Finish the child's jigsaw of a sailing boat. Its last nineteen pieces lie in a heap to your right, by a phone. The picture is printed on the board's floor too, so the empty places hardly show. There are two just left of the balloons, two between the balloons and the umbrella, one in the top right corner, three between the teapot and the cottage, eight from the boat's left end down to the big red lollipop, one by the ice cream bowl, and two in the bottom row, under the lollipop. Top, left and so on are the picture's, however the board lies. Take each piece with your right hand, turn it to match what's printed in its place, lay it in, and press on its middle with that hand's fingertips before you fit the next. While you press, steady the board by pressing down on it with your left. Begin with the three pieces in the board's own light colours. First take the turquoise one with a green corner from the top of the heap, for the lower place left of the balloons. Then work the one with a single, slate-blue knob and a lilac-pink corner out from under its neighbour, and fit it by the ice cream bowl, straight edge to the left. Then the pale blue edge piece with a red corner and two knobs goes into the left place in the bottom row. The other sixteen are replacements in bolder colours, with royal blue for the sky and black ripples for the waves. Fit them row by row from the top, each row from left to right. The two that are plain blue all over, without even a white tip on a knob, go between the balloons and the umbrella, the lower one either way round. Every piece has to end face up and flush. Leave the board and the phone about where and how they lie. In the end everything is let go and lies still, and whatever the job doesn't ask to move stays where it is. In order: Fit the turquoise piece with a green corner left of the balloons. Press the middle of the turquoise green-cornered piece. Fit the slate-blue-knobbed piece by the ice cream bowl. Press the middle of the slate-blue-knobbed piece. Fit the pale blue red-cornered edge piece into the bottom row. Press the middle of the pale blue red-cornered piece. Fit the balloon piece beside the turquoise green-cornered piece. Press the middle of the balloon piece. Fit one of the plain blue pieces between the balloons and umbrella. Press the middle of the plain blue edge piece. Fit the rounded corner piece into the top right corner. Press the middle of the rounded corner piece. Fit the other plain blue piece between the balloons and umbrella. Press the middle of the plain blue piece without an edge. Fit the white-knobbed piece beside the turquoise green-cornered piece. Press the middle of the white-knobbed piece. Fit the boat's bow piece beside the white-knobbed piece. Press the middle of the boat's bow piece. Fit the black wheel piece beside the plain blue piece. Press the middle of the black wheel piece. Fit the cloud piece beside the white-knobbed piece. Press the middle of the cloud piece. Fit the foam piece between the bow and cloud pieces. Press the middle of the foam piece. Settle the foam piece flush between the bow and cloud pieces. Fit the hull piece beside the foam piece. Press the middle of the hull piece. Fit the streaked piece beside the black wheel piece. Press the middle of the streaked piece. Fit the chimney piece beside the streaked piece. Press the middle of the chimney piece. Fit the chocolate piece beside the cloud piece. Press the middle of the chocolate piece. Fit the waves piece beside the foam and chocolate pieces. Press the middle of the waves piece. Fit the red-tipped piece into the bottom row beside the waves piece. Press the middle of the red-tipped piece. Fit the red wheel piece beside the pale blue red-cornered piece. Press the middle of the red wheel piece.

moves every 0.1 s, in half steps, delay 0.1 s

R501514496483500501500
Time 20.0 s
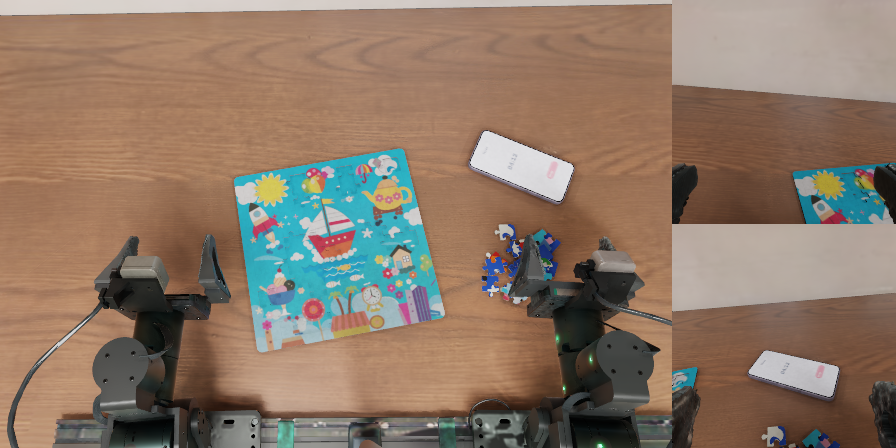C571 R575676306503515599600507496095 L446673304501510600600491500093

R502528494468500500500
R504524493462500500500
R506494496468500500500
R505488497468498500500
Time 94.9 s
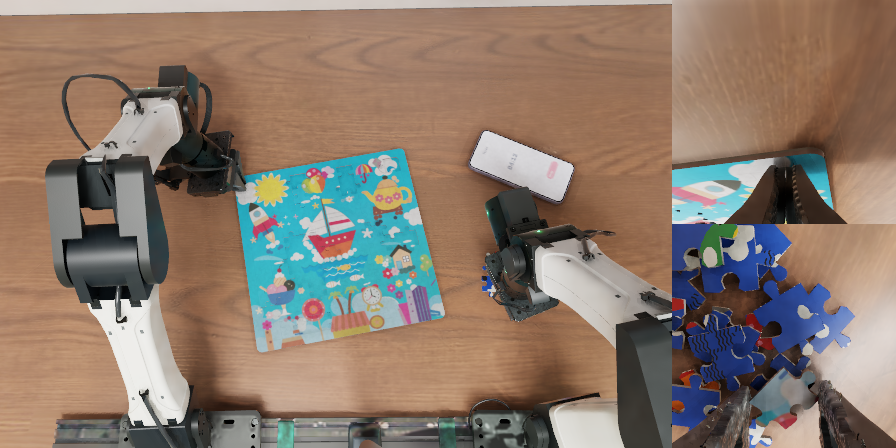C571 R570719298519598506537499407036 L457720343537593498506500600000

R497476516513500504500 L497522482492502504500
R499486508508500503500 L497522482492502504500
R497488508 L497522482492502504500
R497488508506500502500 L497522482492502504500
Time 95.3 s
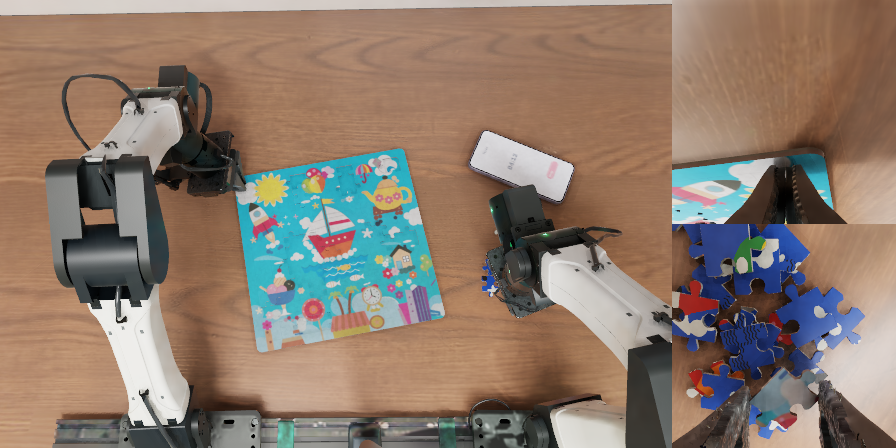C571 R569717299518598511537504407036 L457720343537593498506500600000

R497488508506500502500 L497522482492502504500
R498490506 L497522482492502504500
R499494504 L497522482492502504500
R499496502 L497522482492502504500
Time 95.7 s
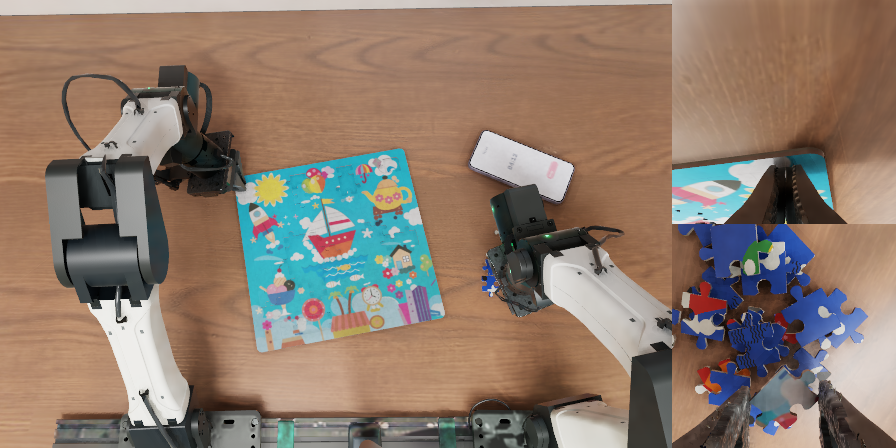C571 R569716300517598513537506407036 L457720343537593498506500600000

L497522482492502504500
L497522482492502504500
L497522482492502504500
L497522482492502504500
R492496499500484500500 L497522482492502504500
R486492497498468499500 L497522482492502504500
R475490494498456499500 L497522482492502504500
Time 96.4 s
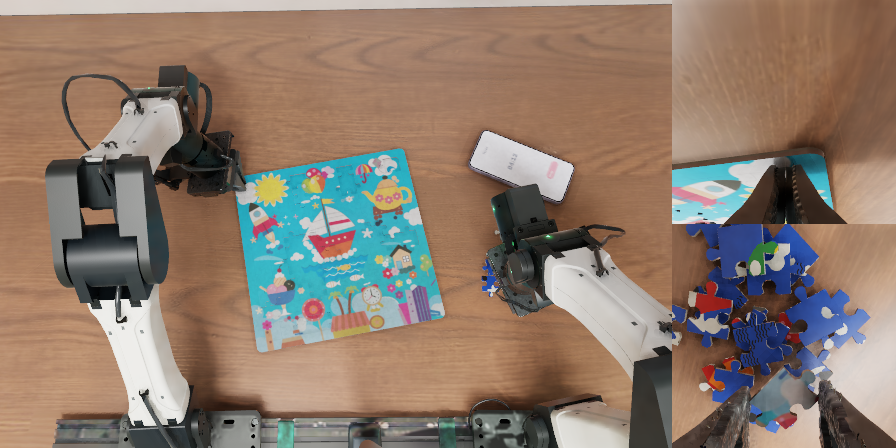C571 R569715301517598514540507408036 L457720343537593498506500600000

R463490490496448501500 L497522482492502504500
R456492485494444500500 L497522482492502504500
R458494482492444499500 L497522482492502504500
R455496483494444500500 L497522482492502504500
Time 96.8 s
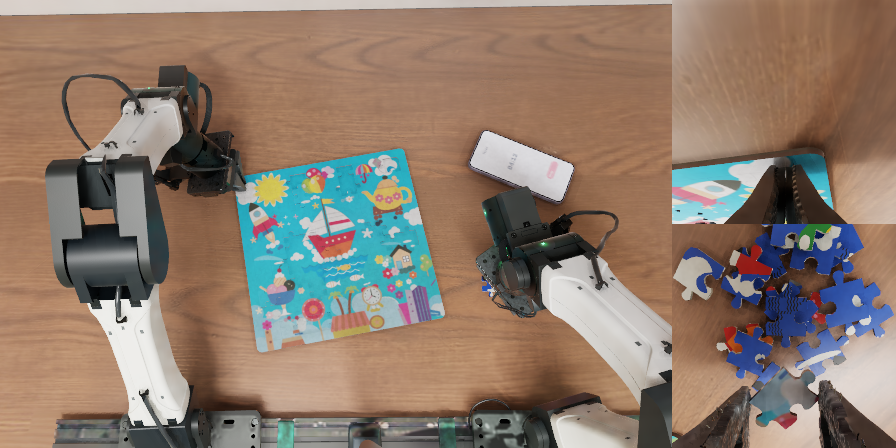C571 R564712300513597518561507421036 L457720343537593498506500600000

R454496485496444499500 L497522482492502504500
R454496485496444499500 L497522482492502504500
R457498484494444498500 L497522482492502504500
R458500482494444498500 L497522482492502504500
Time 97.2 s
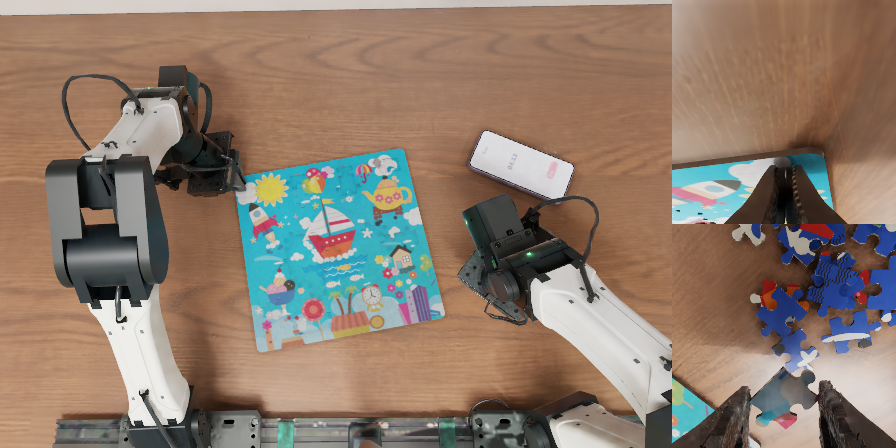C571 R557711299508597521581506442036 L457720343537593498506500600000

R455498483494444498500 L497522482492502504500
R454498485494444498500 L497522482492502504500
R454496485496444499500 L497522482492502504500
R453494489496444499500 L497522482492502504500
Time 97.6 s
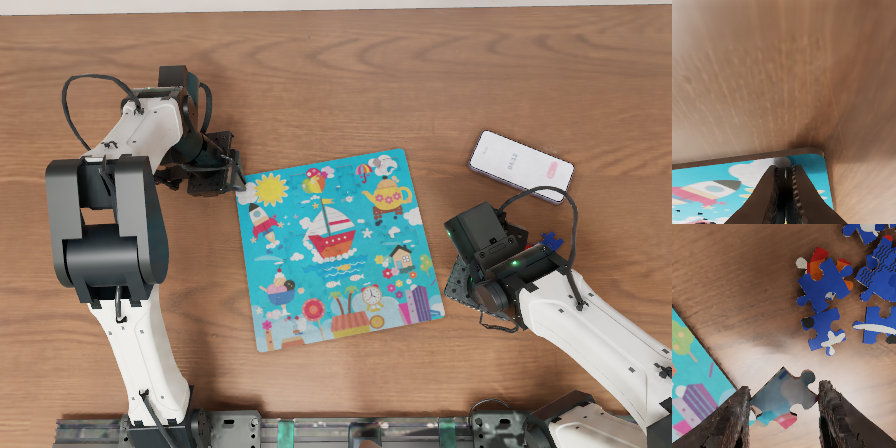C571 R551711297504598520594503466036 L457720343537593498506500600000

R451494490498442499500 L497522482492502504500
R449492494497442501500 L497522482492502504500
R447492495497444501500 L497522482492502504500
R444492496499444502500 L497522482492502504500
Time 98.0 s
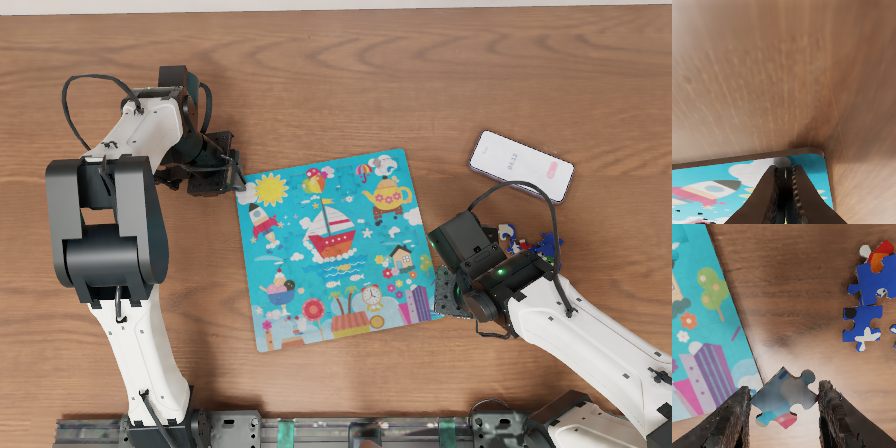C571 R545710295500598519600501494036 L457720343537593498506500600000

R445494494498442499500 L497522482492502504500
R447498493498442499500 L497522482492502504500
R445498494498442499500 L497522482492502504500
R445500494498442499500 L497522482492502504500
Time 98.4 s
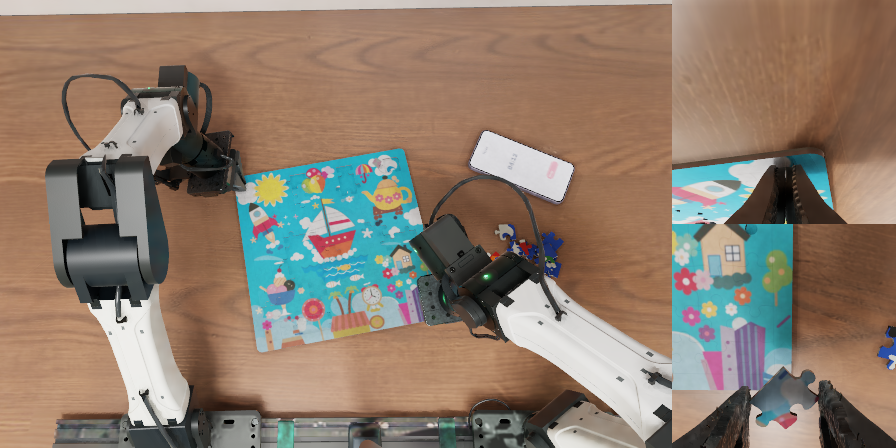C571 R539709294496598519597500522036 L457720343537593498506500600000

R442498496498442499500 L497522482492502504500
R442498496498444499500 L497522482492502504500
R441498495499444502500 L497522482492502504500
R443500494499442502500 L497522482492502504500
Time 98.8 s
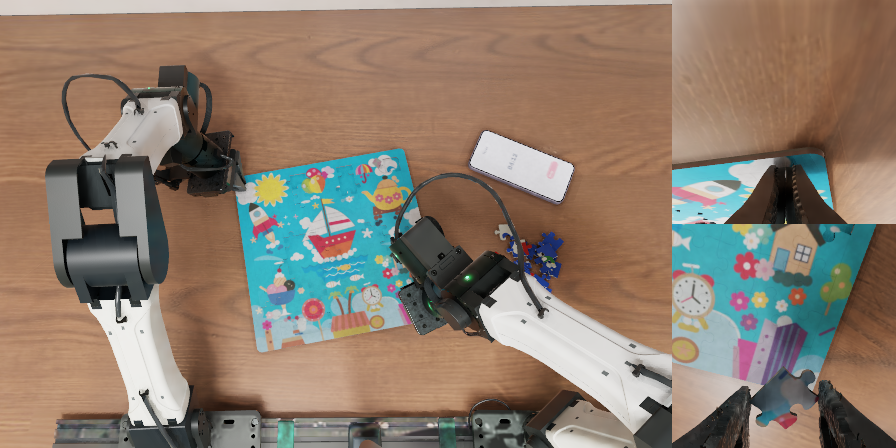C571 R532709293493598517587498549036 L457720343537593498506500600000

R441502493497442501500 L497522482492502504500
R441502493497442501500 L497522482492502504500
R440502491499442502500 L497522482492502504500
R442502491499442502500 L497522482492502504500
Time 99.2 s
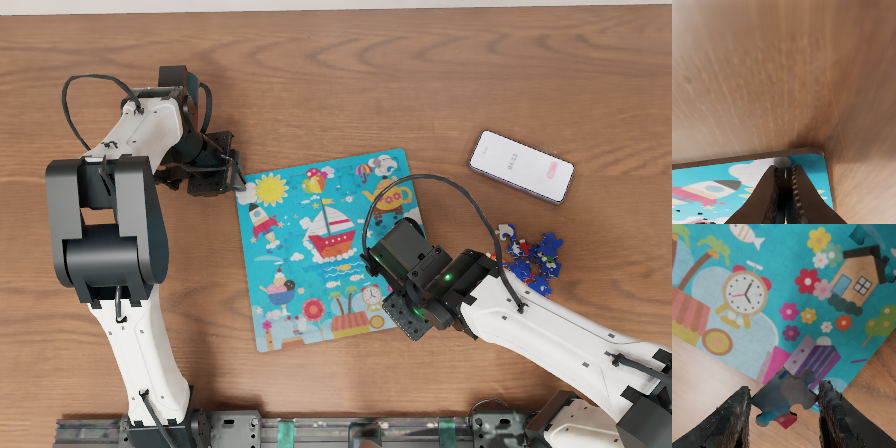C571 R525709292490599514570497571036 L457720343537593498506500600000

R440502491499442502500 L497522482492502504500
R439502492499442502500 L497522482492502504500
R440504491499440502500 L497522482492502504500
R440504491499440504500 L497522482492502504500
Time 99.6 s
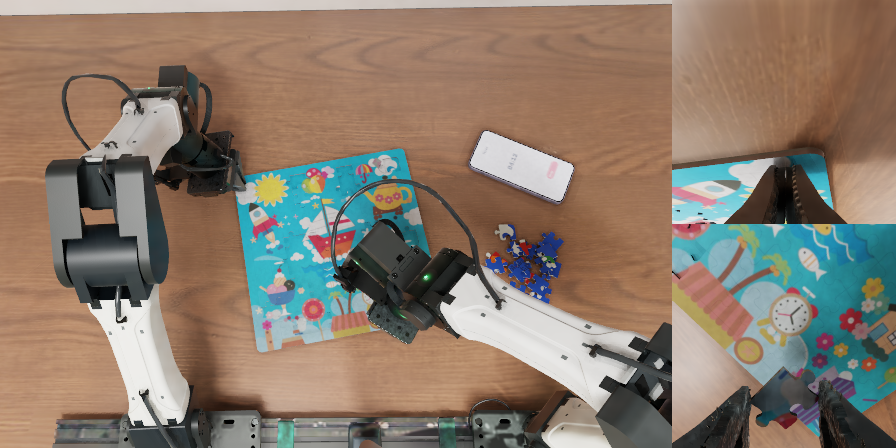C571 R518709291487599511548496588036 L457720343537593498506500600000

R441506489499440504500 L497522482492502504500
R441506489499442504500 L497522482492502504500
R441506487499442504500 L497522482492502504500
R441506487497442503500 L497522482492502504500
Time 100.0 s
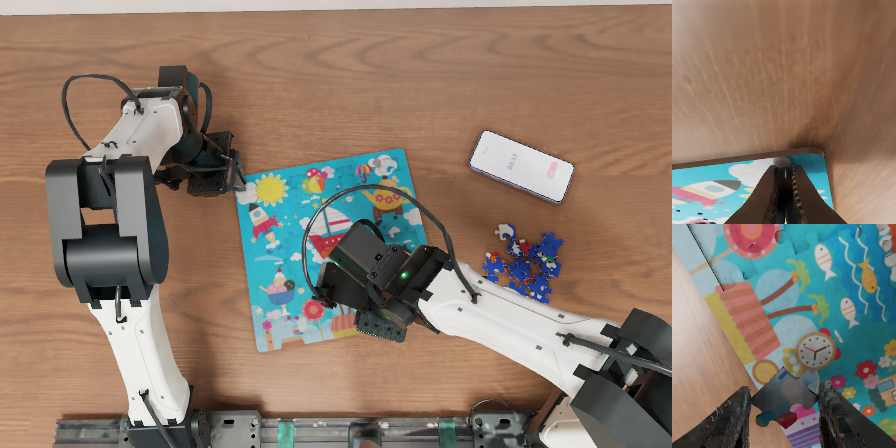C571 R511710290485599508521496598036 L457720343537593498506500600000

R442508485497440501500 L497522482492502504500
R442510485497440501500 L497522482492502504500
R446512480497440501500 L497522482492502504500
R447512480496440501500 L497522482492502504500
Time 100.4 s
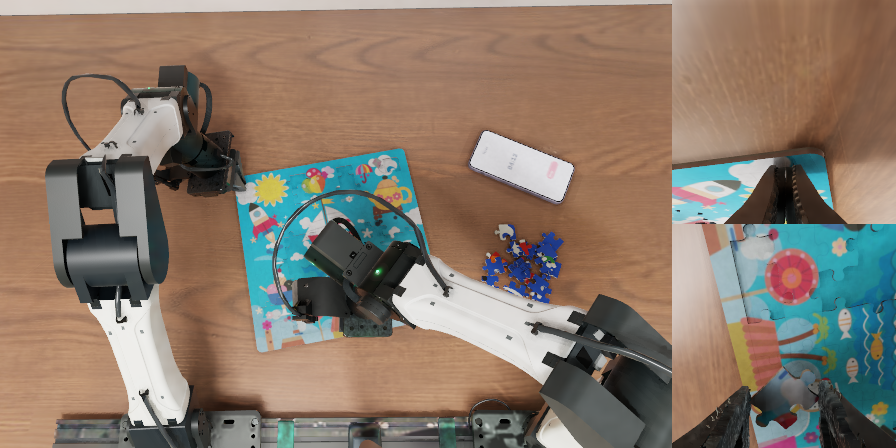C571 R503710289483598505493494600036 L457720343537593498506500600000

R447512480496440501500 L497522482492502504500
R447514480495440503500 L497522482492502504500
R448516479495440503500 L497522482492502504500
R449520477496440501500 L497522482492502504500
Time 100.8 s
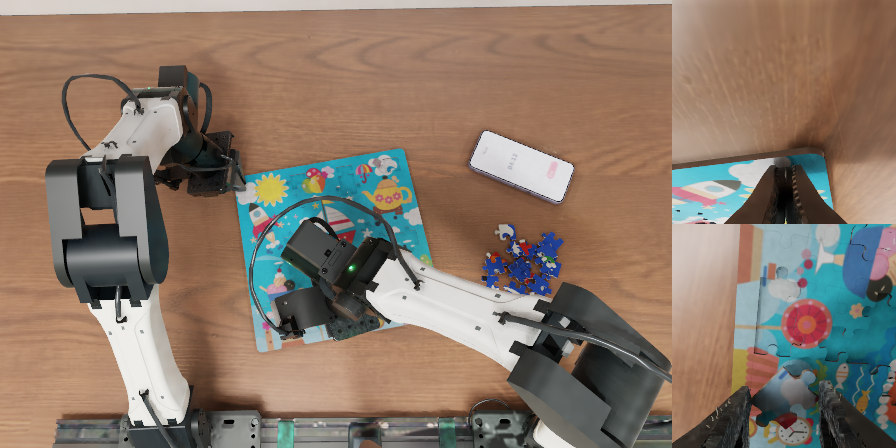C571 R496711288482598500465493593036 L457720343537593498506500600000

R451520477496442501500 L497522482492502504500
R462518481495458503500 L497522482492502504500
R468518483495460503500 L497522482492502504500
R470518484495462503500 L497522482492502504500
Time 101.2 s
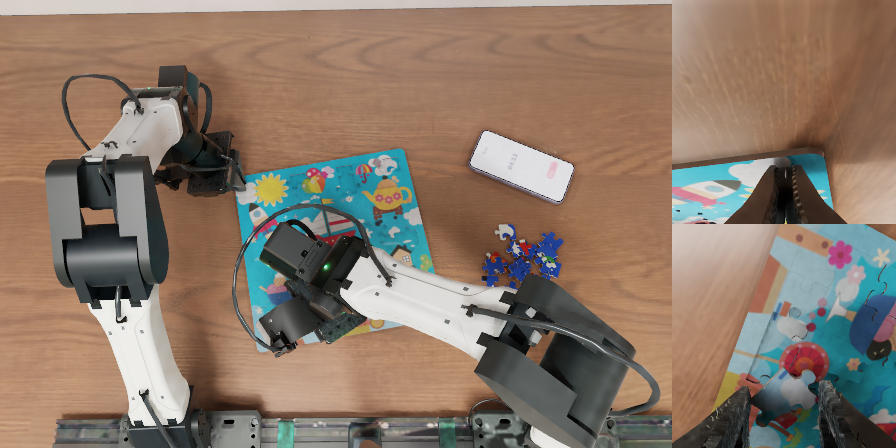C571 R491712287483599497443493582036 L457720343537593498506500600000

R468520483493462502500 L497522482492502504500
R475520481494456500500 L497522482492502504500
R477520482494450500500 L497522482492502504500
R480522483493460502500 L497522482492502504500
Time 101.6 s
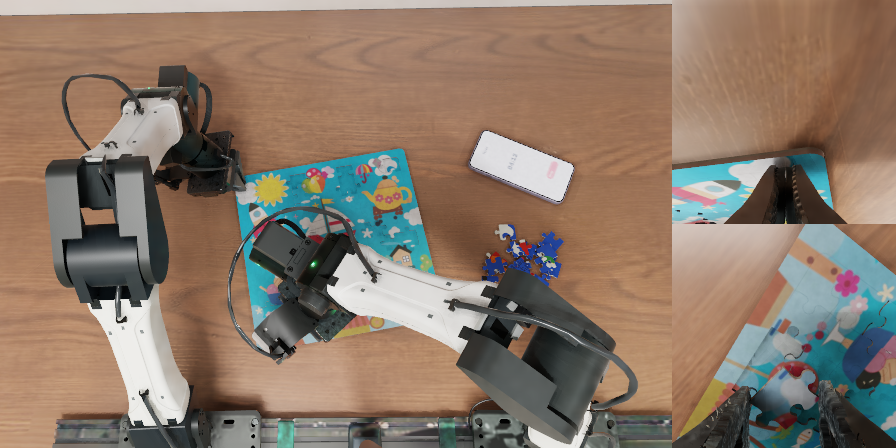C571 R488714286484599494429493570036 L457720343537593498506500600000

R484524484493474502500 L497522482492502504500
R488524485493486502500 L497522482492502504500
R490524486494492500500 L497522482492502504500
R490522486492494499500 L497522482492502504500
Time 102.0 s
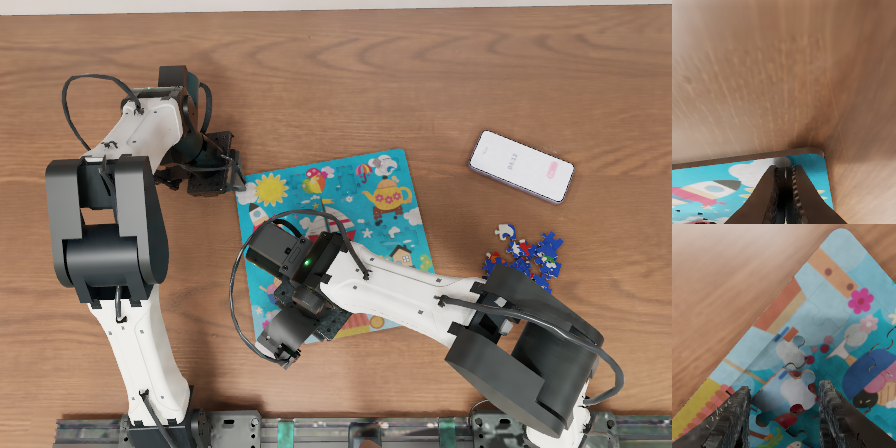C571 R487715286485599492421493561036 L457720343537593498506500600000

R490520484492496499500 L497522482492502504500
R490518484492496499500 L497522482492502504500
R490516486491498501500 L497522482492502504500
R490516486491498501500 L497522482492502504500
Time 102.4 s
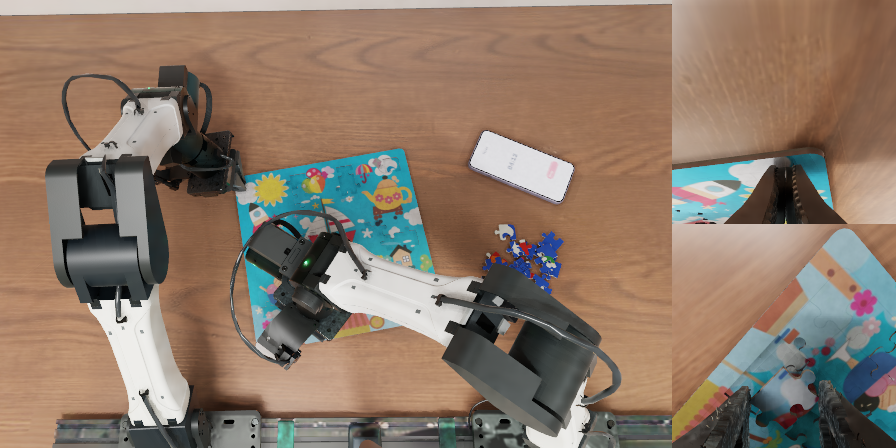C571 R487716285485599492420493560036 L457720343537593498506500600000

R491512489494498500500 L497522482492502504500
R492504493 L497522482492502504500
R492500497 L497522482492502504500
R496498501 L497522482492502504500
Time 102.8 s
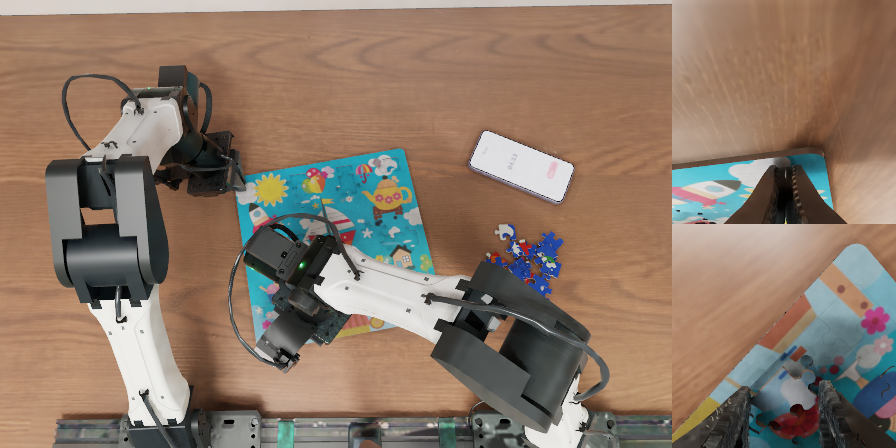C571 R486718284486598488419495559036 L457720343537593498506500600000

L497522482492502504500
L497522482492502504500
L497522482492502504500
L497522482492502504500
R500504500 L497522482492502504500
R501506498 L497522482492502504500
R501510498 L497522482492502504500
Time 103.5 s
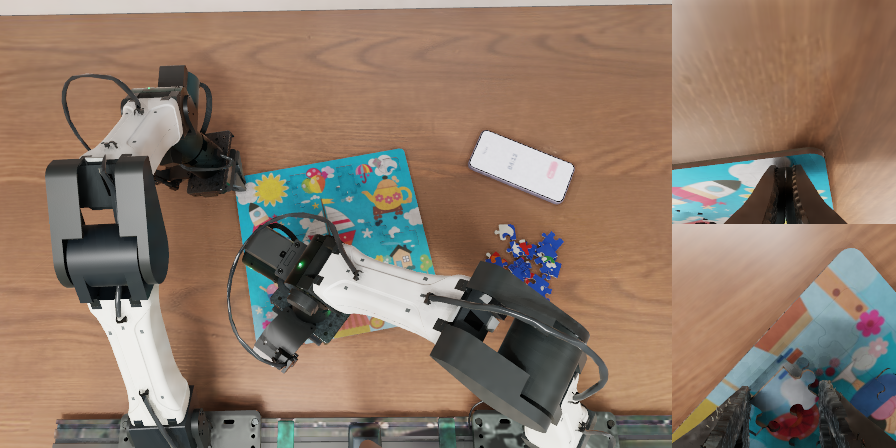C571 R486718284485598488419495559036 L457720343537593498506500600000

R501510496 L497522482492502504500
R504512495 L497522482492502504500
R506512494 L497522482492502504500
R508510494 L497522482492502504500
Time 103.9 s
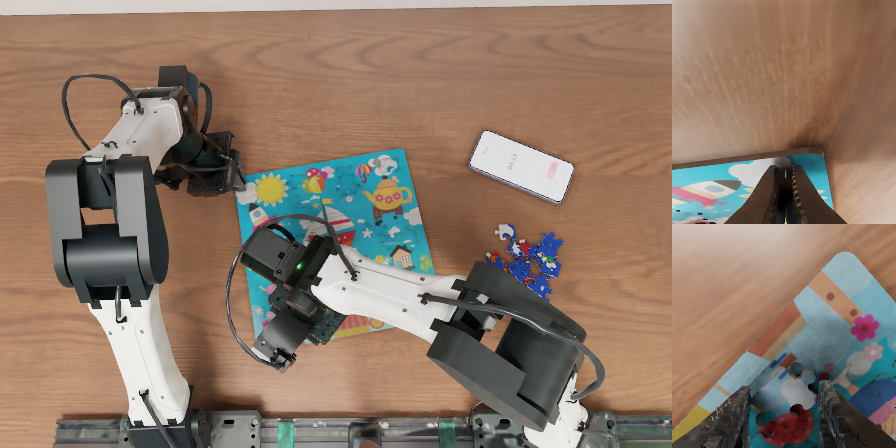C571 R484718284484598489419494559036 L457720343537593498506500600000

R510508495 L497522482492502504500
R510508495 L497522482492502504500
R510508495 L497522482492502504500
R510508495 L497522482492502504500
R510508495 L497522482492502504500
R510508495 L497522482492502504500
R509508497 L497522482492502504500
R505504497 L497522482492502504500
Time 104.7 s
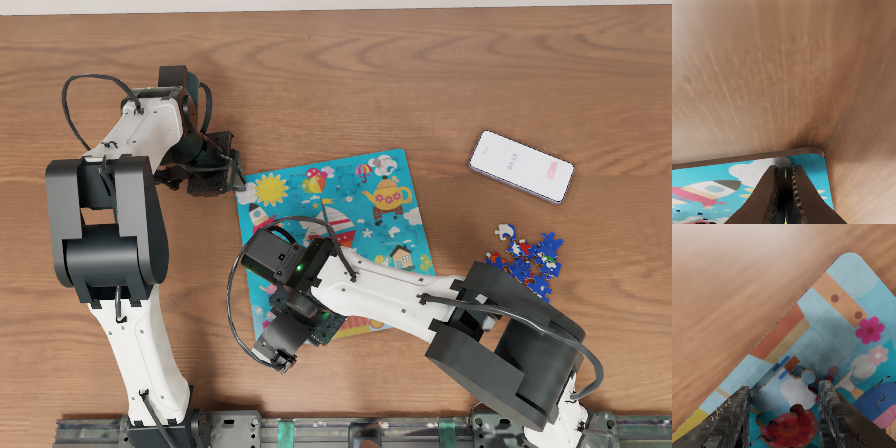C571 R485719283485598488419494559036 L457720343537593498506500600000

L497522482492502504500
L497522482492502504500
L497522482492502504500
L497522482492502504500
R501502503 L497522482492502504500
R503502503 L497522482492502504500
R503500505 L497522482492502504500
R503500505 L496522482492502504500
R501500504 L497522482492502504500
R501500504 L497522482492502504500
R501500504 L497522482492502504500
R501500504 L497522482492502504500
R501498504 L497522482492502504500
R501498504 L497522482492502504500
R501498504 L497522482492502504500
L497522482492502504500
L497522482492502504500
L497522482492502504500
L497522482492502504500
L497522482492502504500
L497522482492502504500
L497522482492502504500
L497522482492502504500
R500500500500500500514 L497522482492502504500
R500500500500500500508 L497522482492502504500
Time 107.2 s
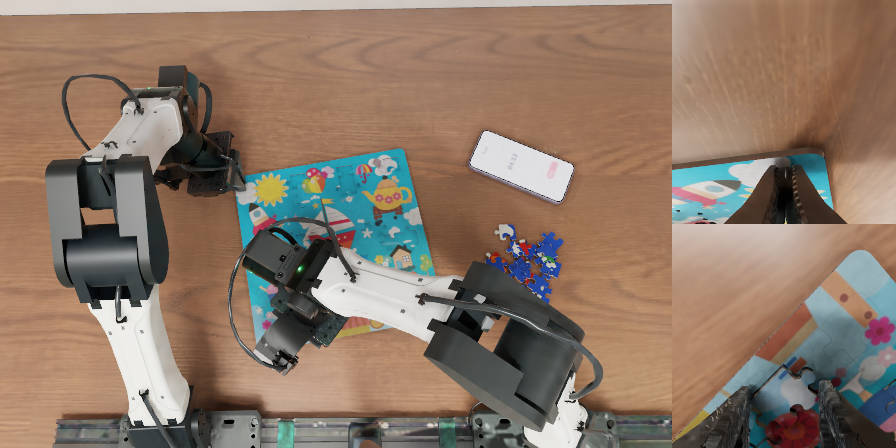C571 R486720283486598488419495559039 L457720343537593498506500600000

R498494499501500503500 L497522482492502504500
R498490499503500505500 L497522482492502504500
R497490497 L497522482492502504500
R497490495 L497522482492502504500
